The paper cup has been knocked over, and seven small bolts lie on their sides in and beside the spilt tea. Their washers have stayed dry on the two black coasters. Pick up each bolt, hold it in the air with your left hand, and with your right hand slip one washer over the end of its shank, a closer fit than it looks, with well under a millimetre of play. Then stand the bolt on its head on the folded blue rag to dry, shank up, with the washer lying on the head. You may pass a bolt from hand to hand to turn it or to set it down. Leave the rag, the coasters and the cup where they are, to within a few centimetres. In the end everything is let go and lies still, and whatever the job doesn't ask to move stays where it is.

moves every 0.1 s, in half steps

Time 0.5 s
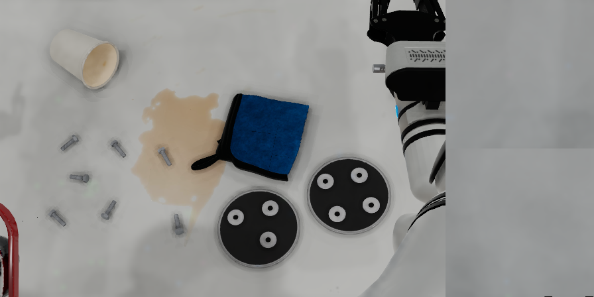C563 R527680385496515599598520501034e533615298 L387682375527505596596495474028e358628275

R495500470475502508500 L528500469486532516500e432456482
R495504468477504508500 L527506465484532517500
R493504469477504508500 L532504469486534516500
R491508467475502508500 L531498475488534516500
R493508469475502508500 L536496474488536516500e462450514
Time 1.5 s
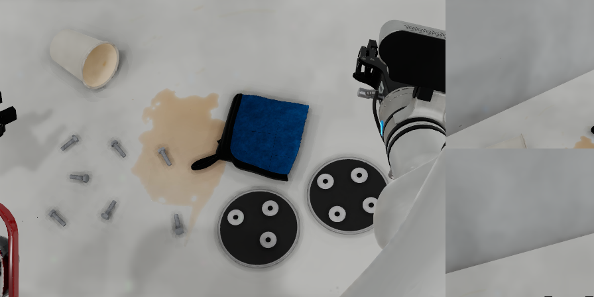C563 R522686366497556583594529483034e538589307 L406684358571538560564501423028e341603284

R489510465475504506500 L539494478490536516500e502458536
R489510465475506506500 L538498472490534516500
R491508467477506506500 L538498472490532514500
R488508472479504505500 L548498472490518516500
R492508475481506505500 L558504467489506520500
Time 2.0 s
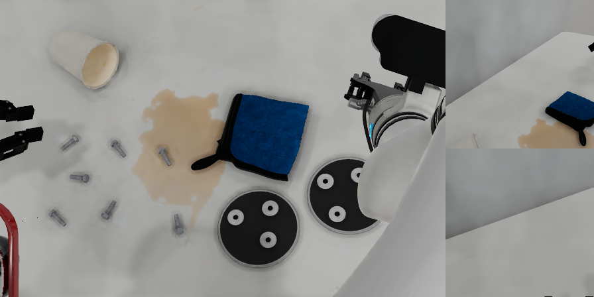C563 R519690357498573569592529472034e537580309 L418685350576553538545499411028e342594293

R493506479484504504500 L553506462487500520500e489478492
R493506479484504502500 L545512465487498522500e493490497
R492508477482506503500 L544524459488498526500
R491508479484504502500 L546524458486498524500
R490508477484504502500 L555516463487498520500
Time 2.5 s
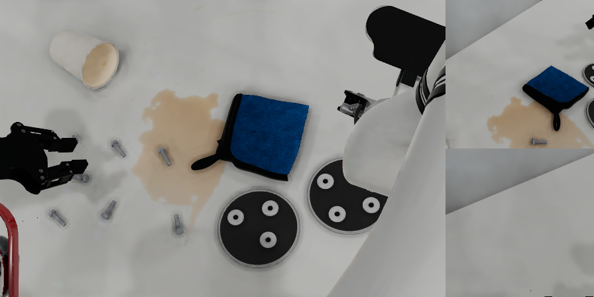C563 R517692351498582557589527464034e533573311 L430689340562572532548497412028e344591297

R492508475482504503500e458472517 L557522461485498523500
R492508477484504502500e450472518 L557520461487498522500
R483506482486500502500 L559522461487500522500e559534542
R483508478484502502500 L558528459485498523500e573542541
R490510477484506502500e461482508 L557530453483498521500
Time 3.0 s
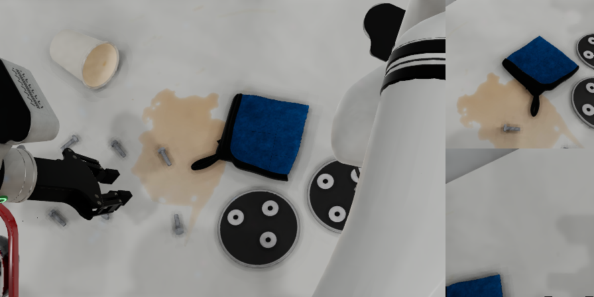C563 R516694345498589546587524457034e526568313 L441695333546585525552497415028e356596306

R489510479484504502500 L560528454485500523500
R486510478482502501500 L559532461486498524500e606536534
R491508479484504500500e460486506 L558532459487500522500e602538521
R486510474482504501500 L544536459483498523500
R485516466476504502500 L534538469484498527500
